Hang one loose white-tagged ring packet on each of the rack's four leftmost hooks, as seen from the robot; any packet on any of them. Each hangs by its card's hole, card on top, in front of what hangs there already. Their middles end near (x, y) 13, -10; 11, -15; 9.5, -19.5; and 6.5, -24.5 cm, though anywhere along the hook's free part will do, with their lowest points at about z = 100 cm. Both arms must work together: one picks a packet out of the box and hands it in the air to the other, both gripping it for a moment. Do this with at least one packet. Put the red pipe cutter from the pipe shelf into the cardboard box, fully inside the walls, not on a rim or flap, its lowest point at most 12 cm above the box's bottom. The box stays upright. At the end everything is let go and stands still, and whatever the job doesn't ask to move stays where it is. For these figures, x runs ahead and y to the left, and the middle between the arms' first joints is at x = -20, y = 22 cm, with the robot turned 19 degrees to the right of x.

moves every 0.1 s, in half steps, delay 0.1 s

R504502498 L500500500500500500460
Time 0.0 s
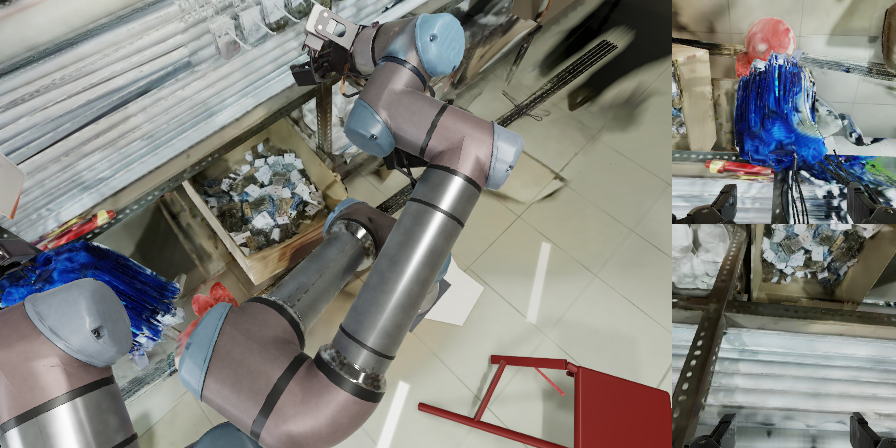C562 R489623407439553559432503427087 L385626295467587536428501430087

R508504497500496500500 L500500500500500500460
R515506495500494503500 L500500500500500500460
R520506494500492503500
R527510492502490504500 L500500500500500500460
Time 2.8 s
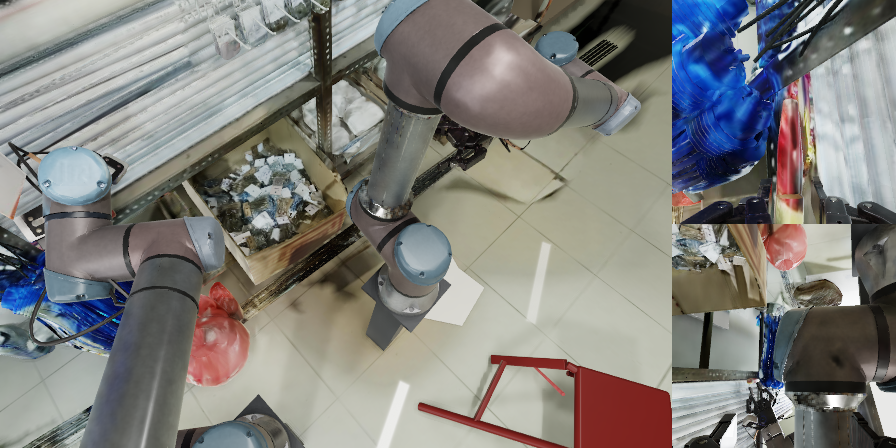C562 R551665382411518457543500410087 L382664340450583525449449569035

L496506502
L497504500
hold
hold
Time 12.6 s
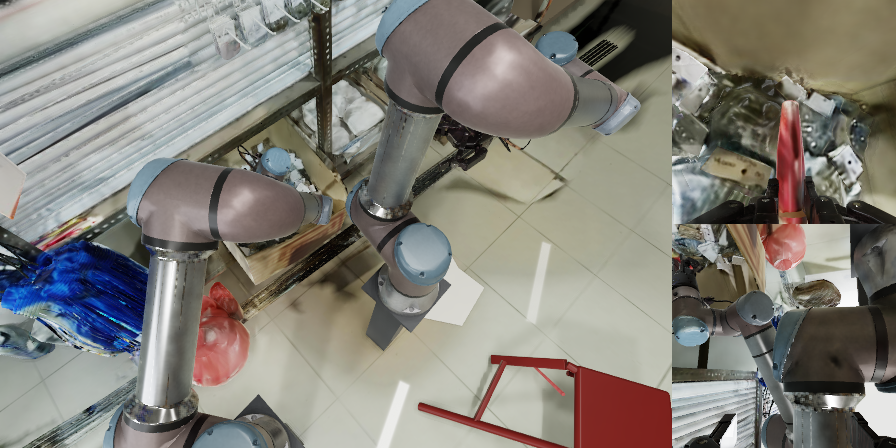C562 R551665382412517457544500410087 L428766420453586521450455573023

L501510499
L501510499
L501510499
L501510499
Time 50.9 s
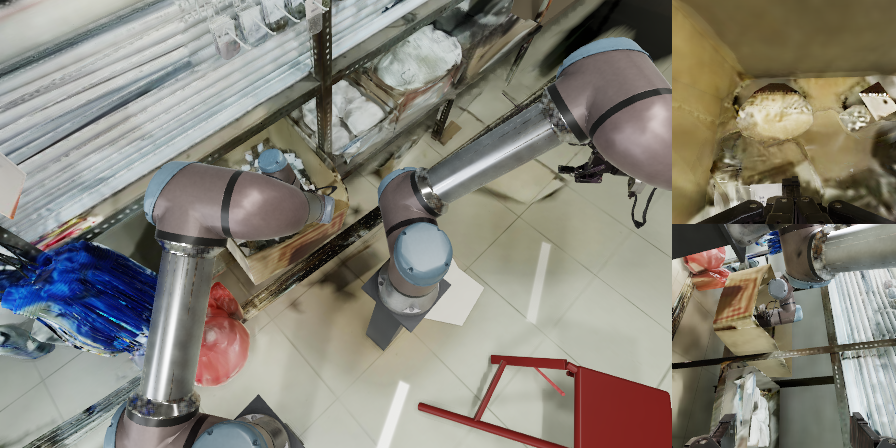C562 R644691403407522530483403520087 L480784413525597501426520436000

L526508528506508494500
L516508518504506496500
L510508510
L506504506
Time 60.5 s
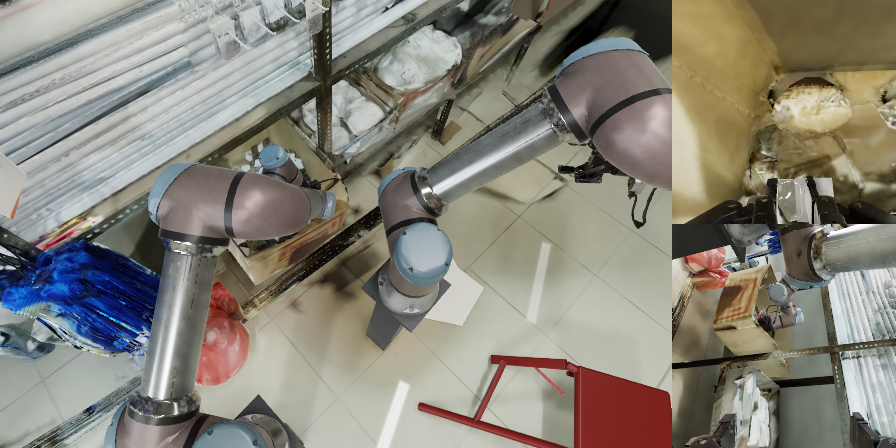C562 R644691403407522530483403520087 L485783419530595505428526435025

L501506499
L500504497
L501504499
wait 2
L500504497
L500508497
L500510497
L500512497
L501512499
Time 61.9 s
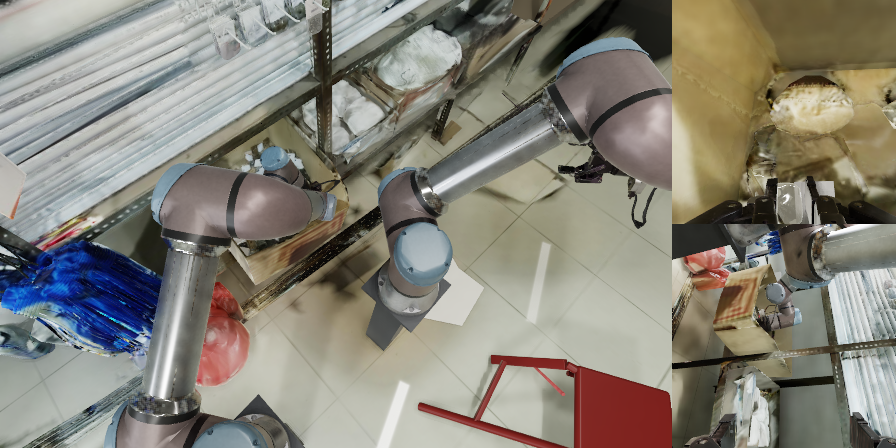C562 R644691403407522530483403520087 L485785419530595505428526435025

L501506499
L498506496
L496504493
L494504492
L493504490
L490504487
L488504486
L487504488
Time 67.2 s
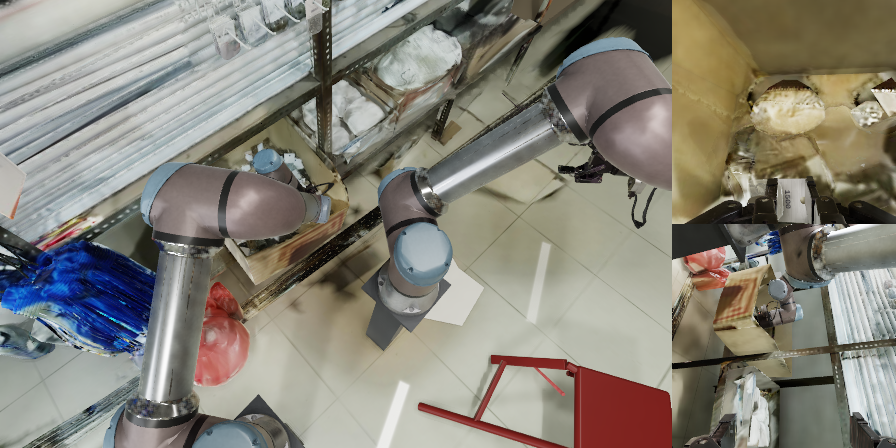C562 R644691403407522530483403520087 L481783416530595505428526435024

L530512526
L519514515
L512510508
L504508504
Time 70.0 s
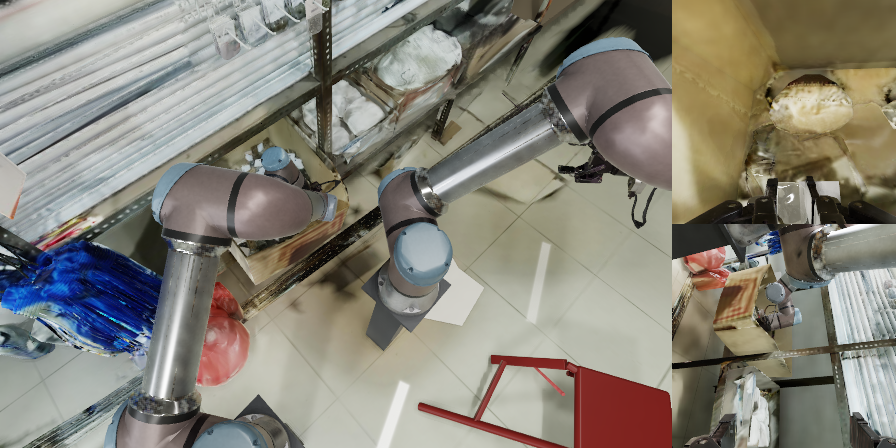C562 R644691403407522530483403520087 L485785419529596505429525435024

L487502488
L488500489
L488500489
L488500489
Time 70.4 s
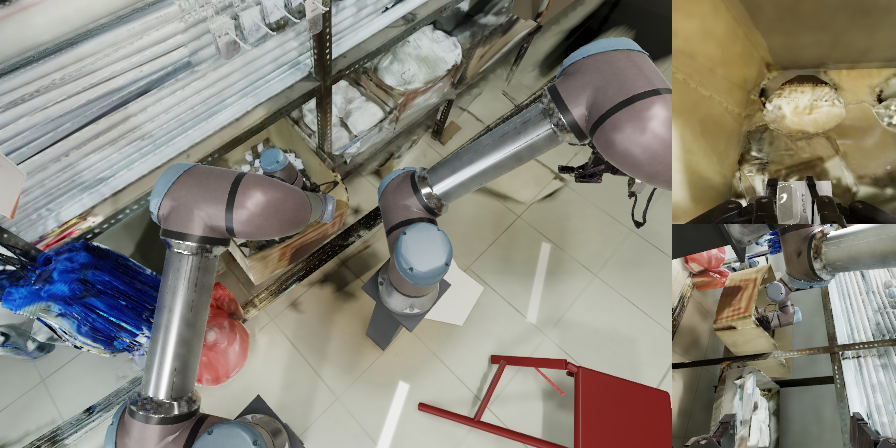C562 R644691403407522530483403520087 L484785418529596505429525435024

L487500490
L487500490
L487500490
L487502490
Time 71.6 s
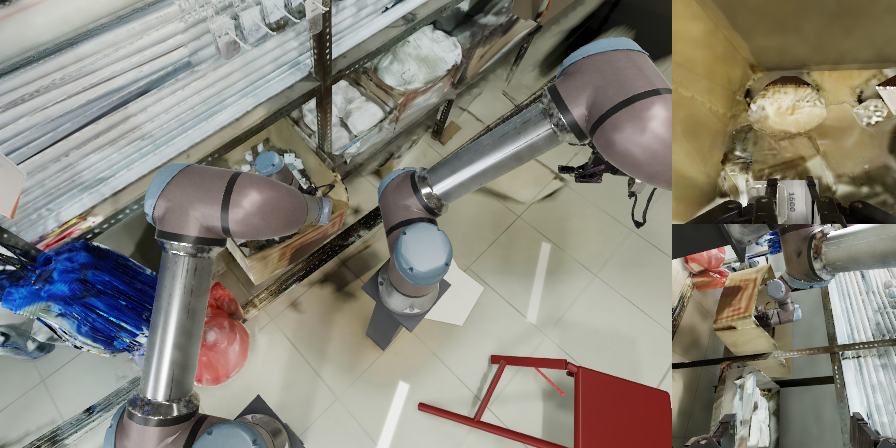C562 R644691403407522530483403520087 L481785415529596505429525435024

L491500495
L491500495
L493500493
L493500493
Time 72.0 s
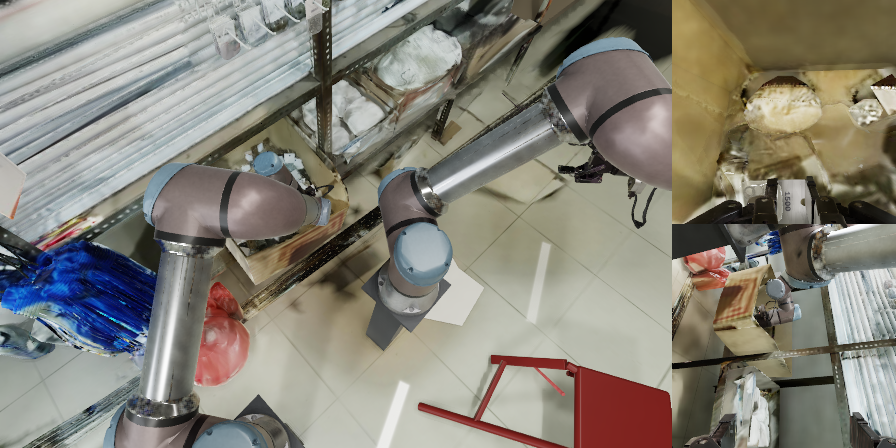C562 R644691403407522530483403520087 L480785414529596505429525435024

L491500492
L493500493
L491500495
L491500495
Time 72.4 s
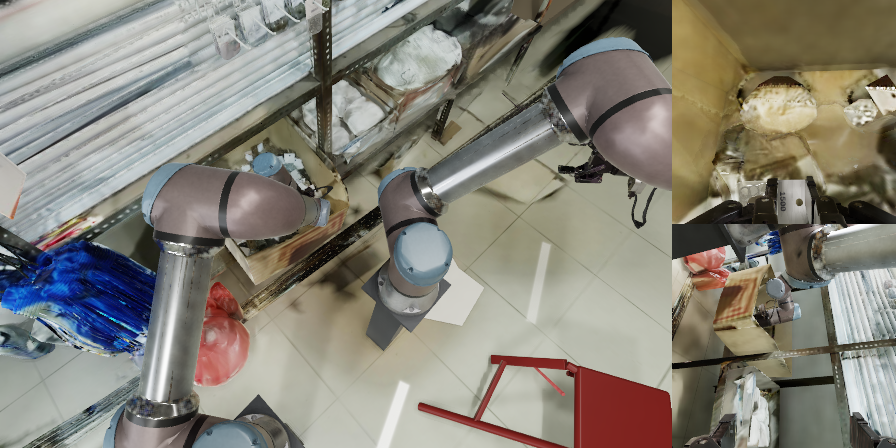C562 R644691403407522530483403520087 L479786414529596505429525435024

L491500495
L493500496
L496498496
L497500497
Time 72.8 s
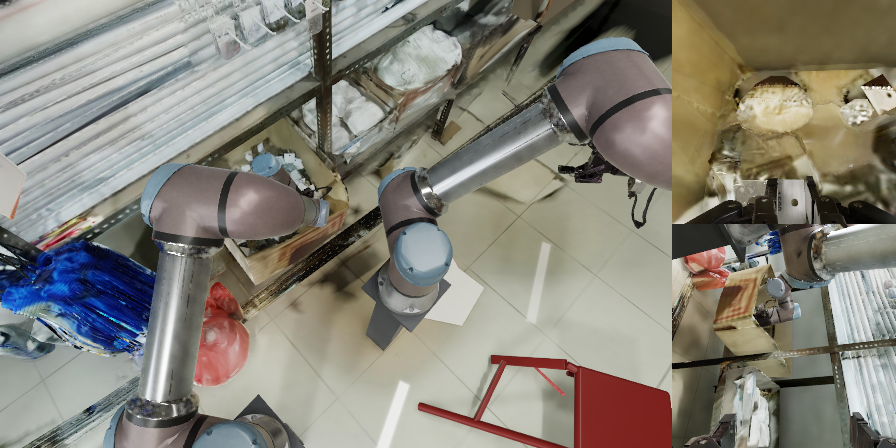C562 R644691403407522530483403520087 L478786413529596505429525435024

hold
L500500500
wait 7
L500494500499500501540
L501488501500500503540
L504490507496500513540
L509492514492500523540
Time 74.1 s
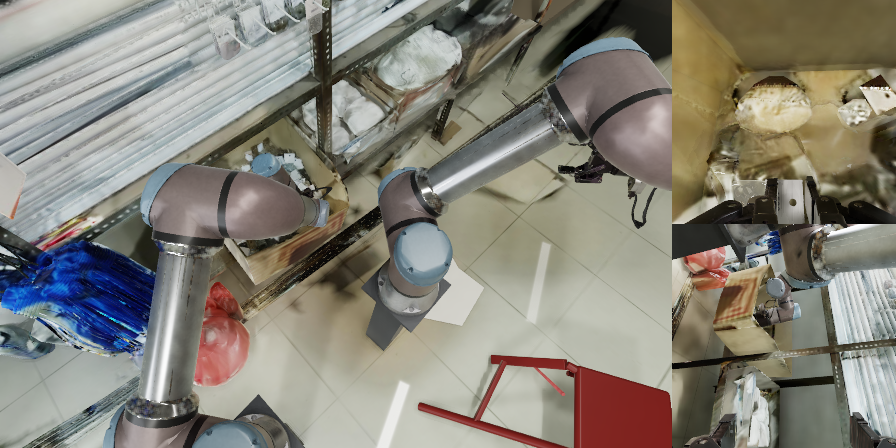C562 R644691403407522530483403520087 L478786413528596504428524434030

L513498521489500534540
L515504525488500541533
L515506522490500537519
L512508520489500531519
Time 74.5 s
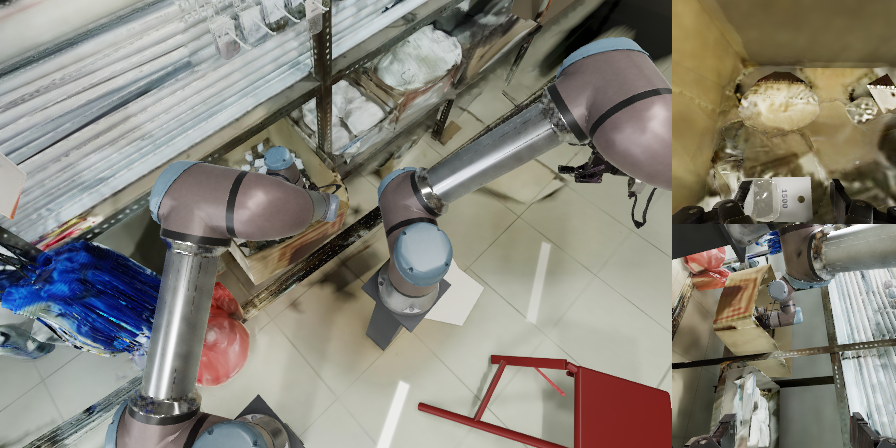C562 R644691403407522530483403520087 L479785415516599501426513434067

L509508511493500521512
L504504507496500513500
L503502503499500507500
hold
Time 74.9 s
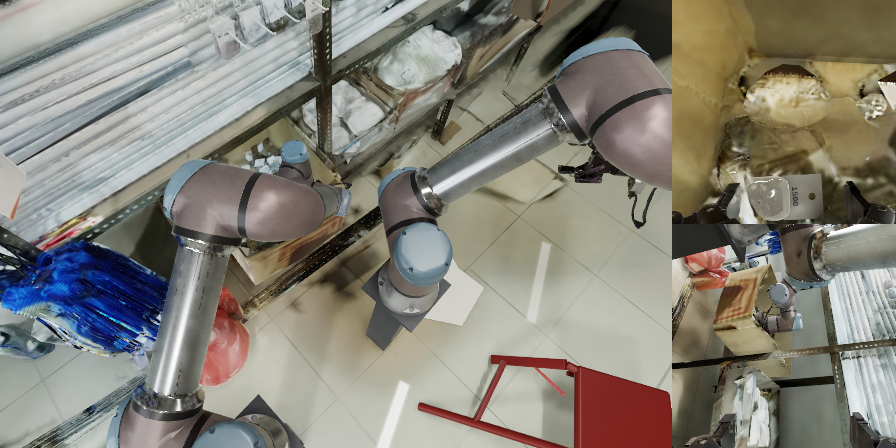C562 R644691403407522530483403520087 L480786417506600497425503433083

hold
hold
hold
hold
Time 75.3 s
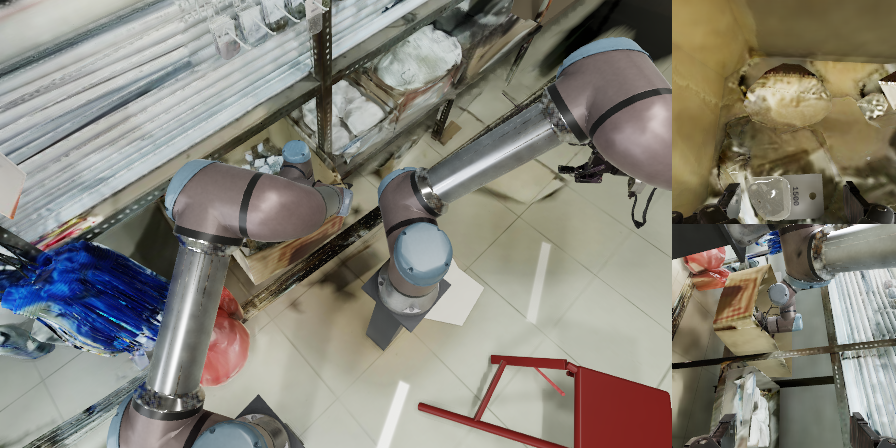C562 R644691403407522530483403520087 L481786417505600497425502433082

hold
L501502501
L503504503
L503506503
L504506504500498500500
L504506504
L504506504
L503506503
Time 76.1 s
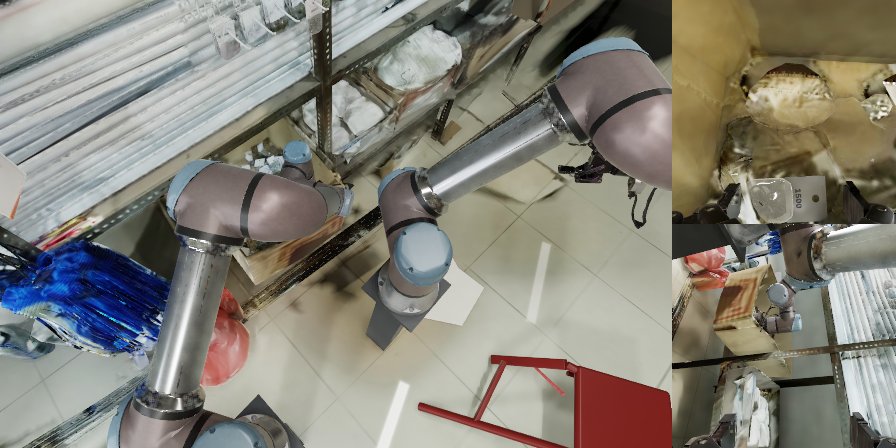C562 R644691403407522530483403520087 L481787417505600497426502433082

L501506501
L501504501
L501506501
L500506503
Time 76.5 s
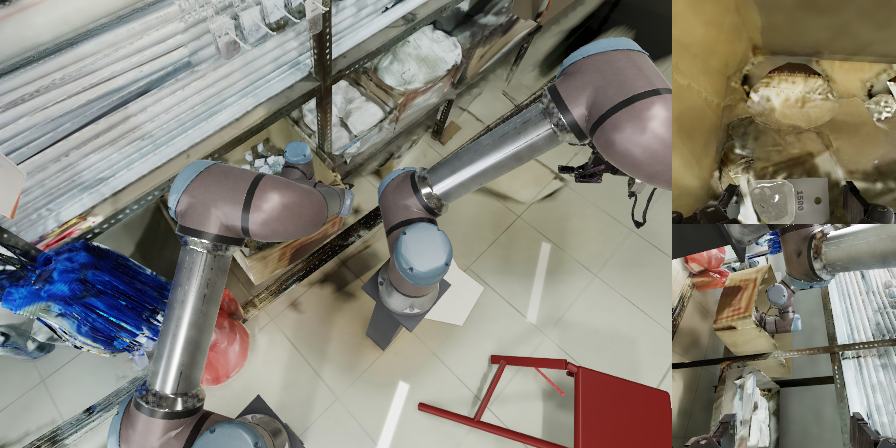C562 R644691403407522530483403520087 L481788417505600497426502433082

L500504503
hold
hold
hold
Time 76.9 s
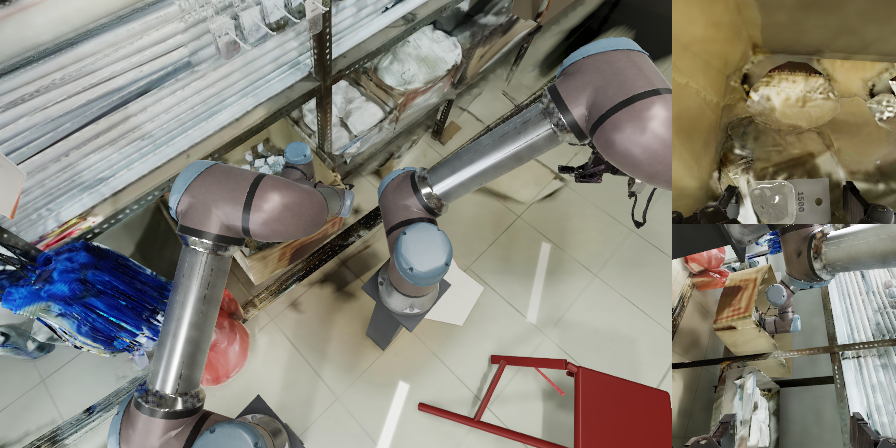C562 R644691403407522530483403520087 L481788417504600497426501433082

L500500500
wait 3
L500500500500500500460
L500500500500500500460
L500500500500500500460
hold
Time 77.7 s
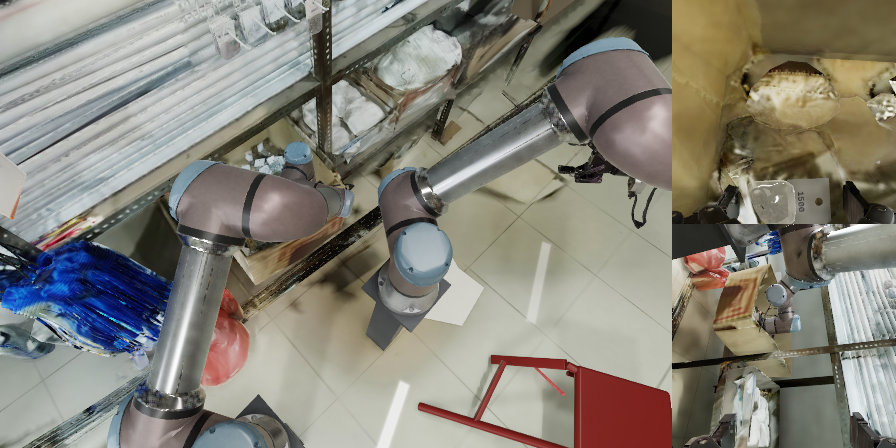C562 R644691403407522530483403520087 L481788417504600497426502433077

L500500500500500500460
L500500500500500500460
L500500500500500500460
L500500500500500500460
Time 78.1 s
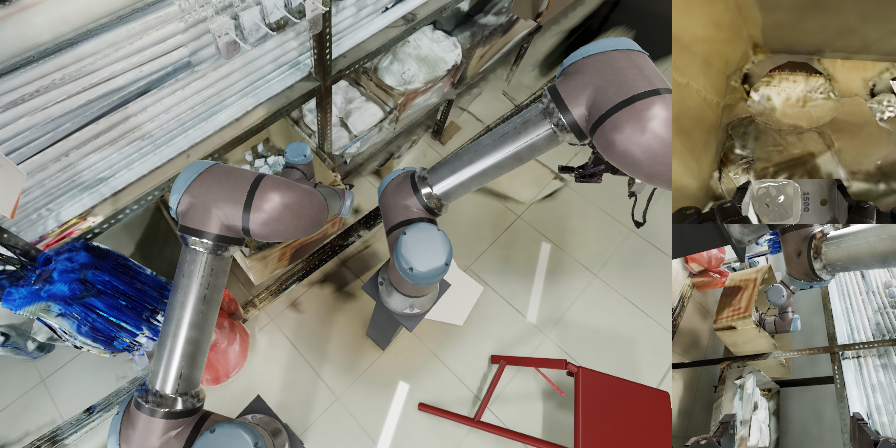C562 R644691403407522530483403520087 L481788417504600497426502433067

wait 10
L497488497
L496476496
L498448484501508499490
L501424473504516498490
L510392452507528498490
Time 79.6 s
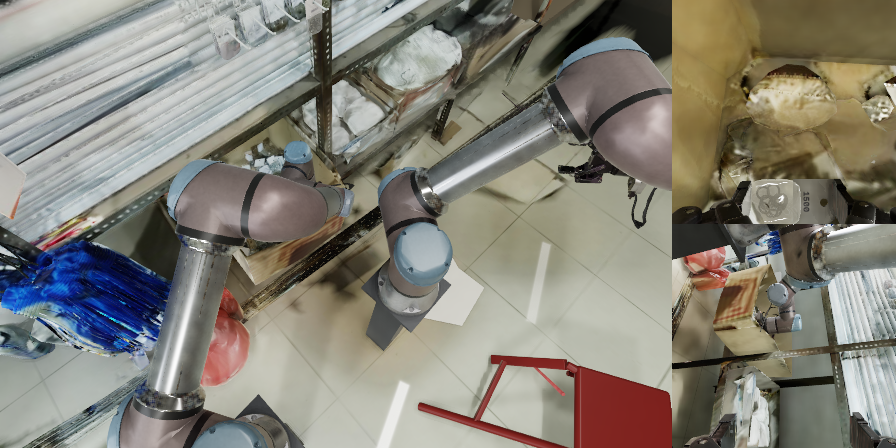C562 R644691403407522530483403520087 L481786417504600497425502433067

L520370436510540496490
L514346433513534501490
L506330436517526505490
L486312448520506514490
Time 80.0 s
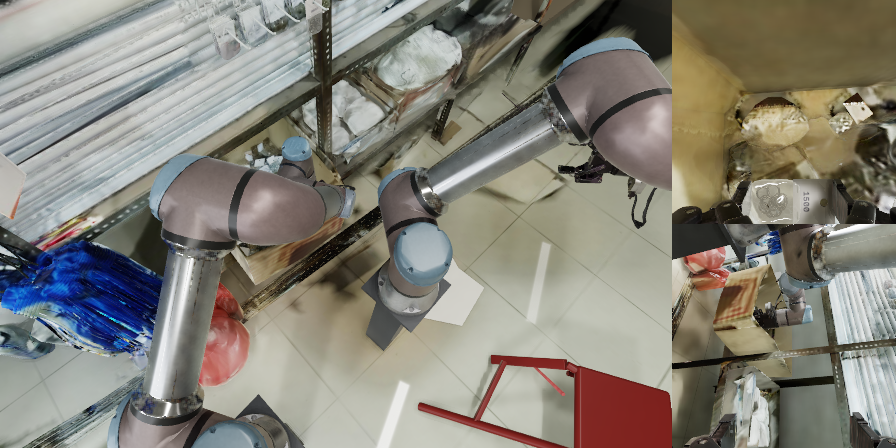C562 R644691403407522530483403520087 L483772410505600500417504444067

L469298457522490521490
L468288461520486528490
L468280461519486535490
L486278456514500544490
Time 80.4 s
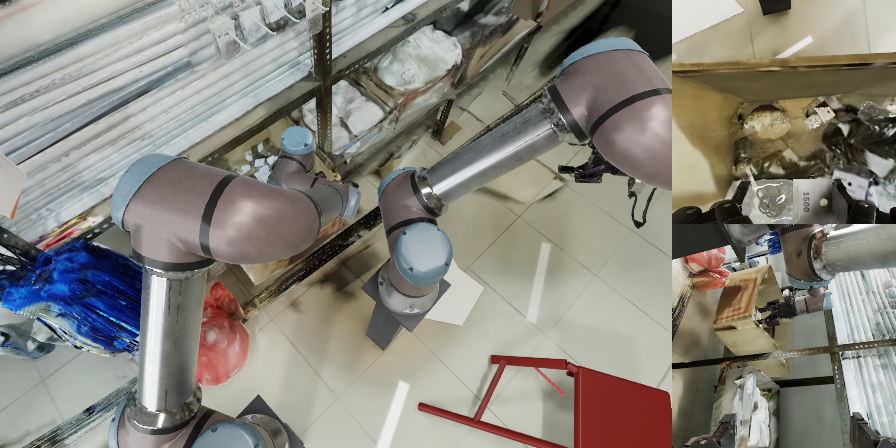C562 R644691403407522530483403520087 L480748405497600509417503444067

L503276453511512552490
L526278447503530561490
L543280444499542568490
L554282441495550572490
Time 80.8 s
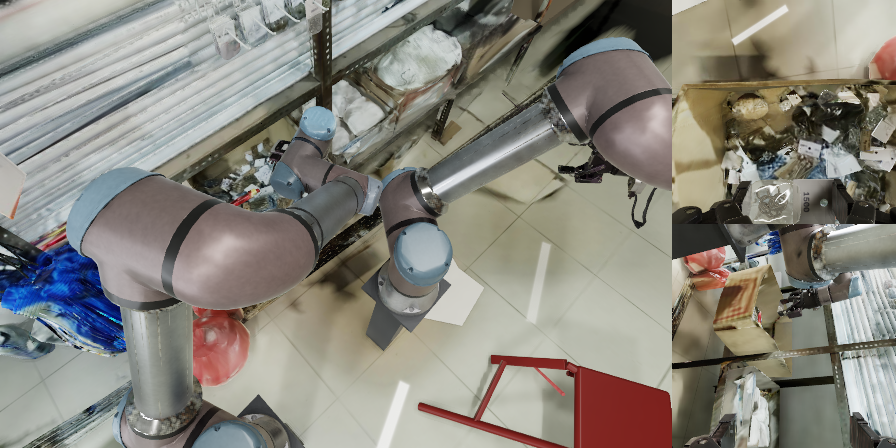C562 R644691403407522530483403520087 L480722399477596514416488447067

L562280441492556575490
L567280445490558577490
L567278448488560577490
L567274459488560577490
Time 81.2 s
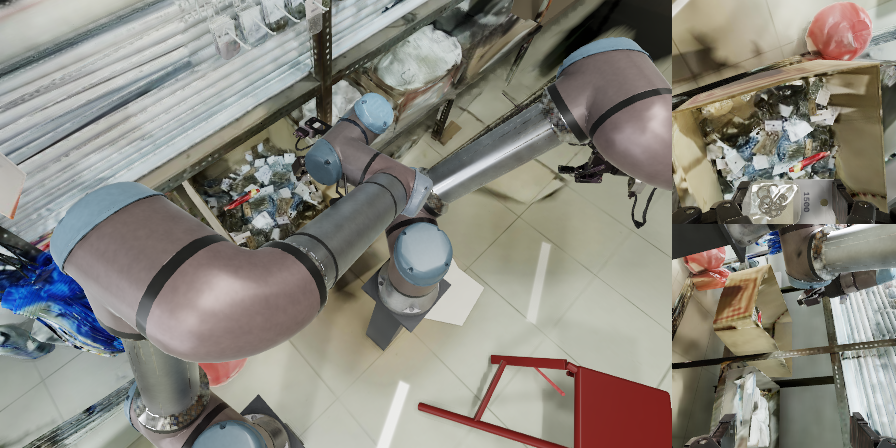C562 R644691403407522530483403520087 L488696392452586518415459467067

L564272467488560577490
L560270483489560578490
L556268493490560577490
L551266510490558574490
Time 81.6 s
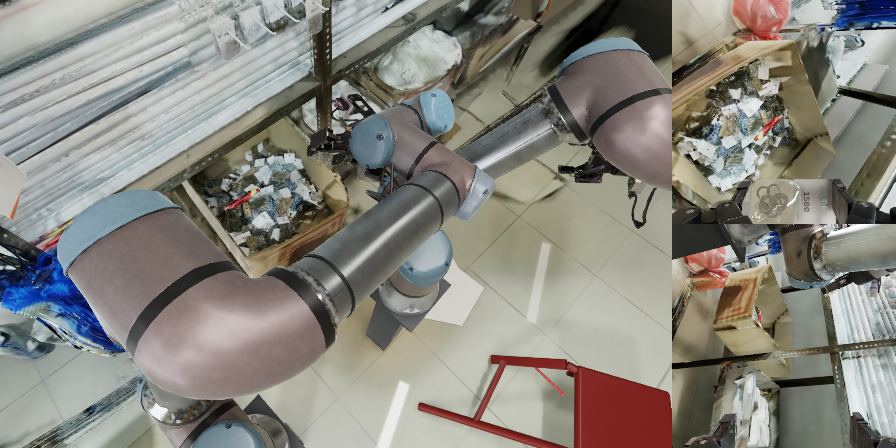C562 R644691403407522530483403520087 L495670388432568529427432490067

L549266522490556574490
L543276530490554568490
L540284536493550565490
L533314535493544557490
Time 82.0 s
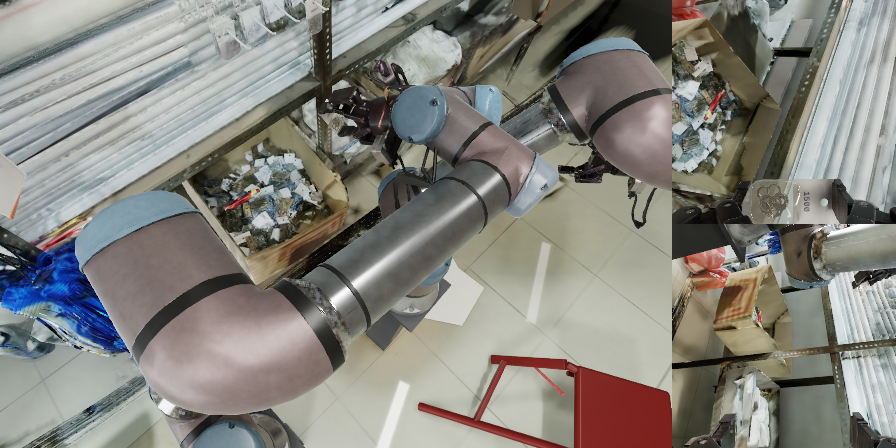C562 R644691403407522530483403520087 L501642390423547544451413508067

L530338532494538550490
L523378525495530537490
L517408519496522527490
L510442513498514517490
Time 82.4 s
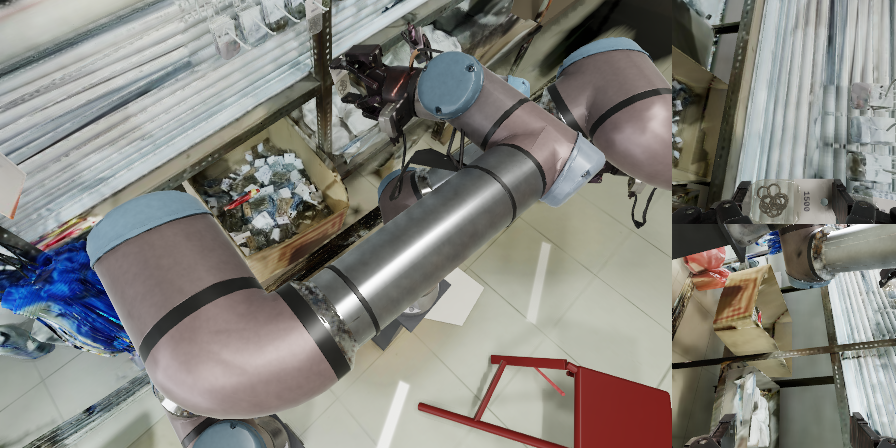C562 R644691403407522530483403520087 L504622394423532556473405516067

L506464506499508510490
L503480503500504506490
L501488501
L500492500
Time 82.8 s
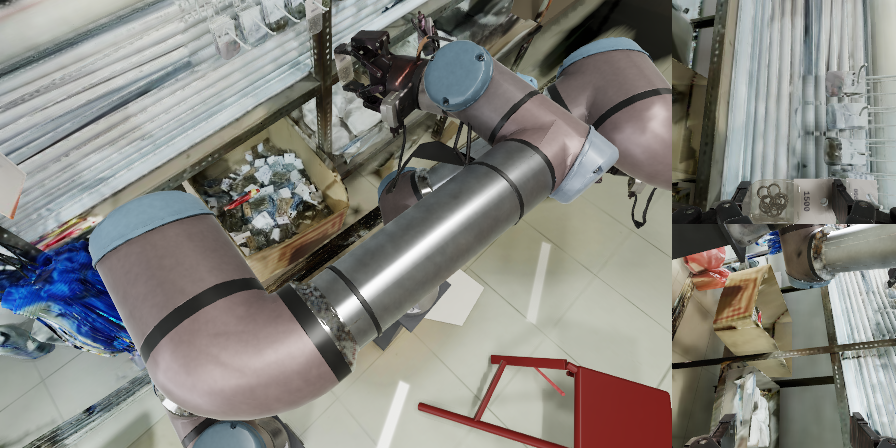C562 R644691403407522530483403520087 L506617395424528559479404518067

L500496500
hold
hold
hold
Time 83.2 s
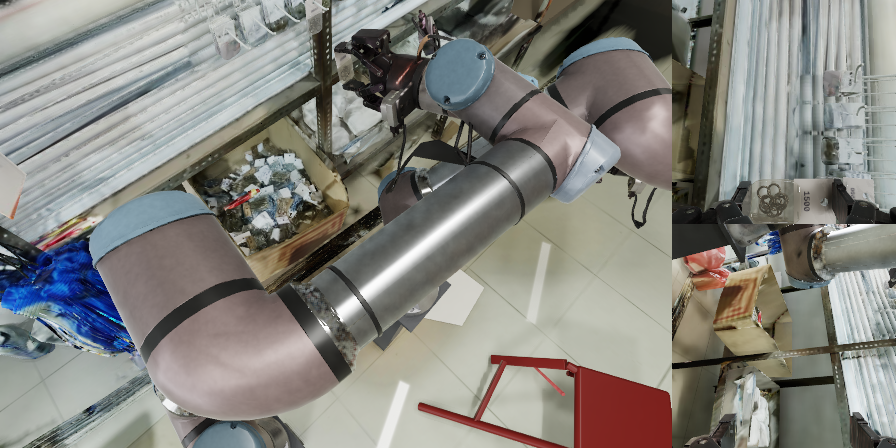C562 R644691403407522530483403520087 L506616395424527559480404518067

L489492500
L477484498
L449464495
L421446490
L408442501
L400442512
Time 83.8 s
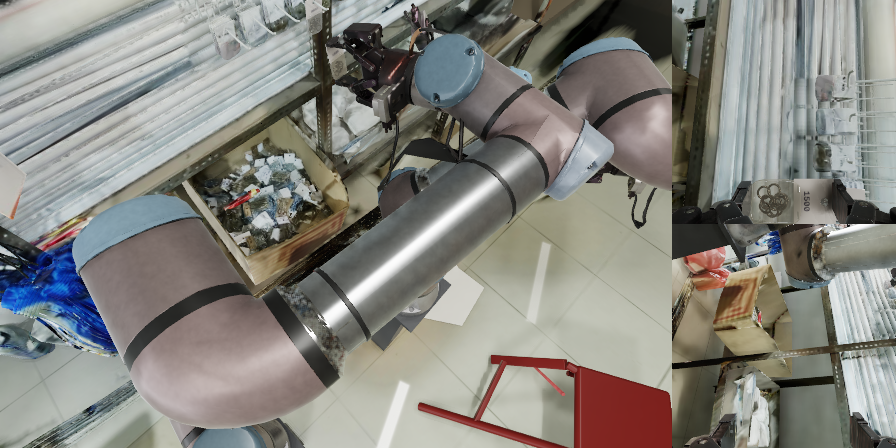C562 R644691403407522530483403520087 L501613395424527559480404518067

L418458522
L437472528
L459484522
L476492516
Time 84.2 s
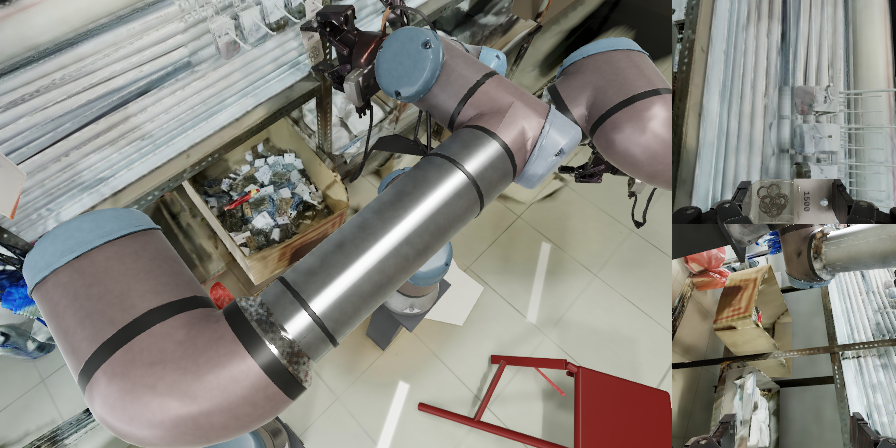C562 R644691403407522530483403520087 L491607397424527559479404518067

L486496509
L490498504
L493500502
L494500500
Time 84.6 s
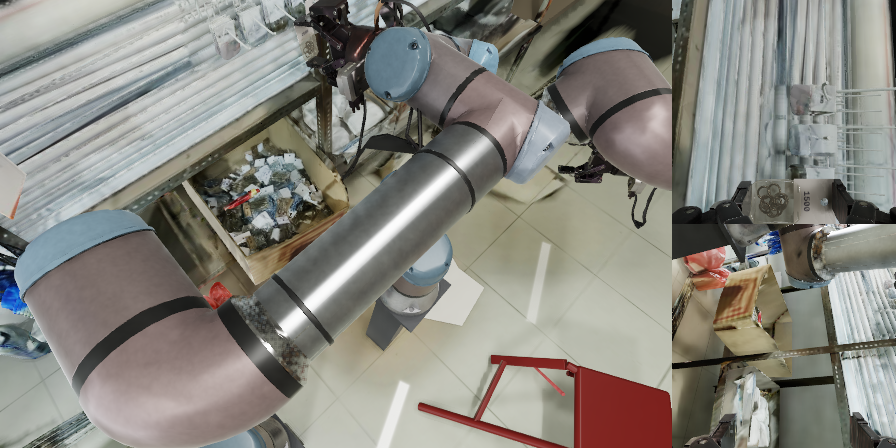C562 R644691403407522530483403520087 L489607398424527559480404518067

hold
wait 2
L496500502
L497500503
L496500504
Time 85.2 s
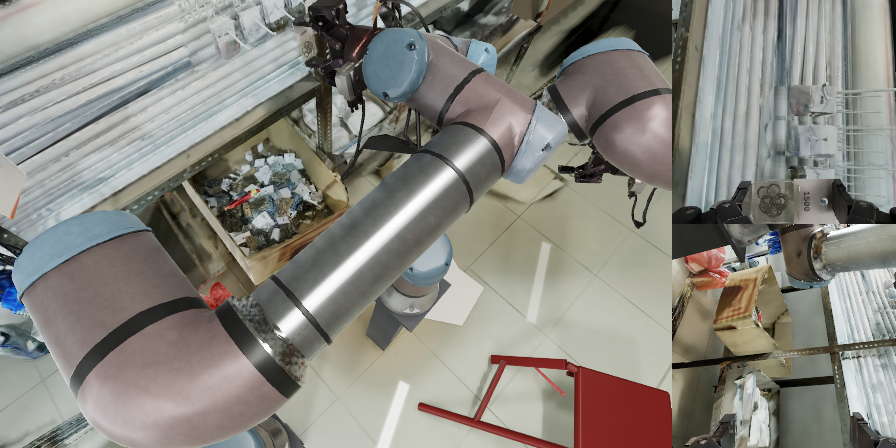C562 R644691403407522530483403520087 L489607398424527559479404518067

L496500507
L496500507
L496500507
L496500507
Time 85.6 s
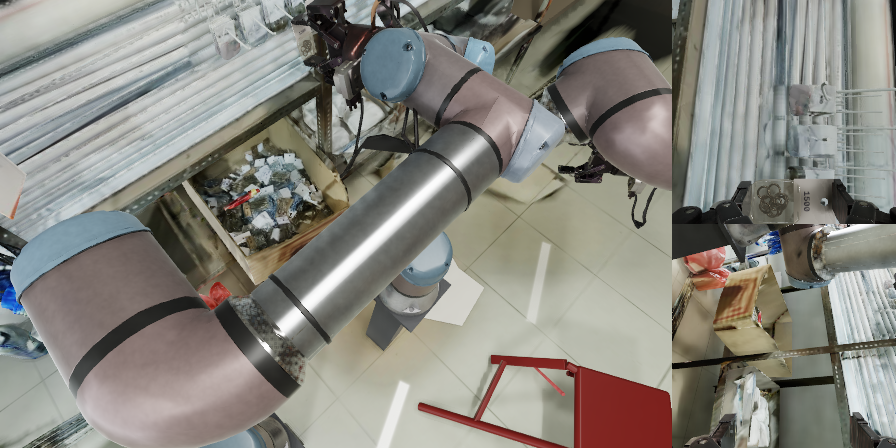C562 R644691403407522530483403520087 L488606399424527559479404518067

L496502507
L497502509
L497502509
L499502507
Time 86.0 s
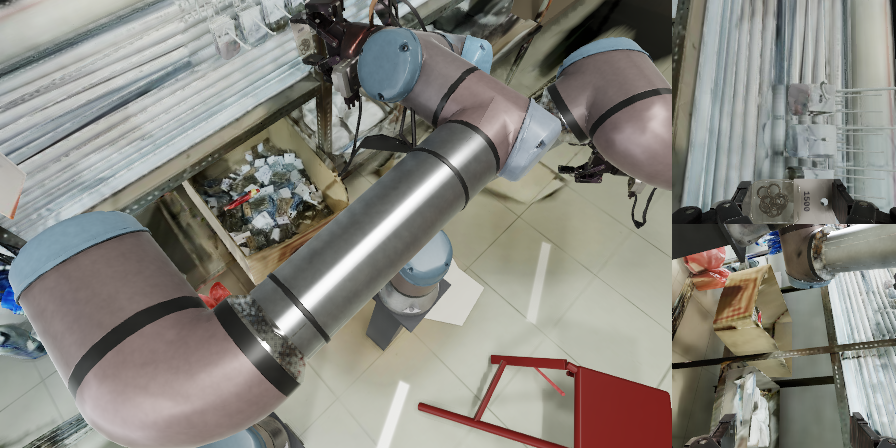C562 R644691403407522530483403520087 L487606400424527559479404518067

L499504507
L497504506
L497504506
L497504506
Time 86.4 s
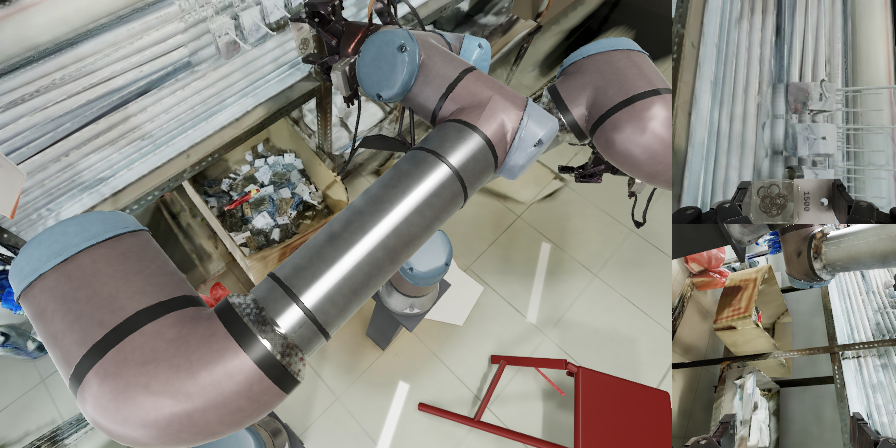C562 R644691403407522530483403520087 L487606400424527559479404518067

L496504507
L496504507
L496504507
L495504509
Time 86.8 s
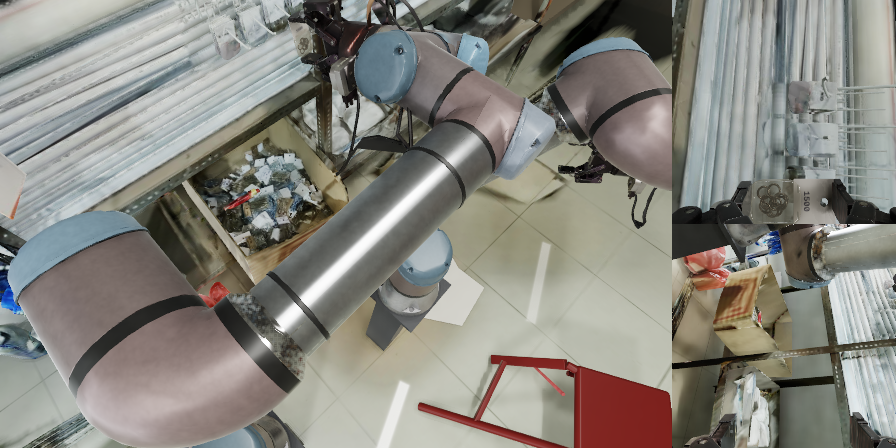C562 R644691403407522530483403520087 L487607401424527559479404518067

L495504509
L495504509
L493504510
L493504510
